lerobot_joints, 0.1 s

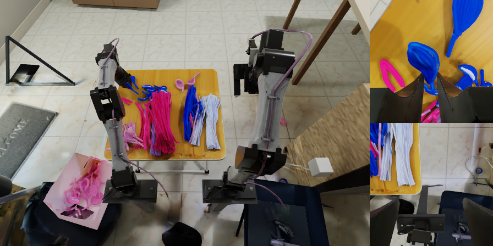R joints -11 85 112 -88 -5 -10, 273 -254 325, 49 0 -87, 1 -100 1, 87. L joints 12 150 143 -66 4 -34, 540 290 58, 32 0 -95, 68 -70 23, 17. Camera -187 -39 914, 50 2 -87, 0 -100 -2
{"right_j1.pos": -10.6, "right_j2.pos": 85.0, "right_j3.pos": 111.6, "right_j4.pos": -87.8, "right_j5.pos": -5.0, "right_j6.pos": -10.1, "right_grip.pos": 100, "left_j1.pos": 11.8, "left_j2.pos": 149.5, "left_j3.pos": 143.3, "left_j4.pos": -65.6, "left_j5.pos": 3.8, "left_j6.pos": -34.5, "left_grip.pos": 19}

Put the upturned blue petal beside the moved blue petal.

{"right_j1.pos": -10.6, "right_j2.pos": 85.0, "right_j3.pos": 111.6, "right_j4.pos": -87.8, "right_j5.pos": -5.0, "right_j6.pos": -10.1, "right_grip.pos": 100, "left_j1.pos": 12.7, "left_j2.pos": 150.5, "left_j3.pos": 142.5, "left_j4.pos": -64.2, "left_j5.pos": 5.5, "left_j6.pos": -34.6, "left_grip.pos": 18}
